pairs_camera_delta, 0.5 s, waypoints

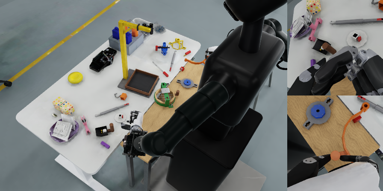R 396 -213 1501, -51 65 56, -32 -75 58, 16, tips -15 125 191, -16 169 200, -26 128 150, -48 134 143, -69 139 137. L -95 140 1228, -68 19 70, 67 -22 71, 33, tips 57 128 192, 60 184 201, 60 135 146, 80 139 136, 101 145 128. Camera 1143, 0 -62 -78

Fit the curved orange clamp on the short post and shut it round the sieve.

R: position x=-66 y=+60 z=-72 rotation rx=+1.7 ry=-22.9 rz=-25.3 grip=-16 index index_x=+0 index_y=+0 index_z=+0 | L: position x=+0 y=+0 z=+0 rotation rx=+0.0 ry=-0.1 rz=+0.0 grip=+4 thumb thumb_x=+0 thumb_y=+0 thumb_z=+0
